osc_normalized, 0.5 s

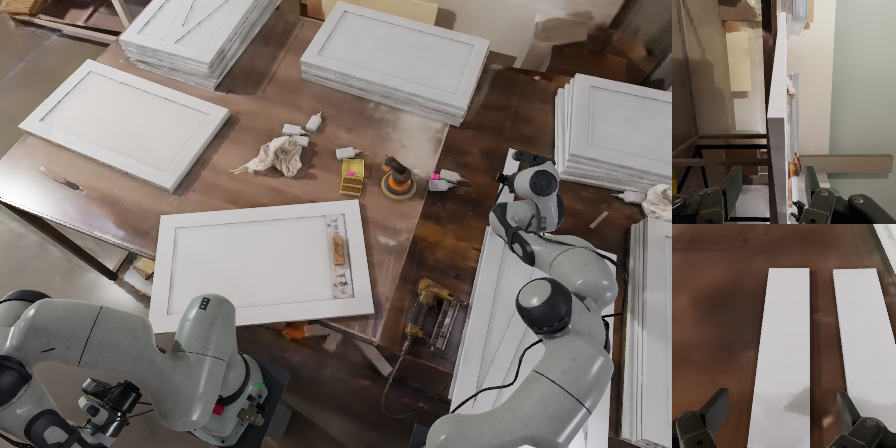R 901 -294 32, 58 1 -82, 1 -100 0, 88. L -3 542 7, 100 -10 0, 0 0 100, 56. Camera -43 -15 1203, 44 17 -88, 36 -93 0

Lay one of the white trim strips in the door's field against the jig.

[-0.003, 0.002, -0.063, 0.000, 0.000, 0.000, -0.99, 0.000, 0.000, 0.000, 0.000, 0.000, 0.000, -0.25]
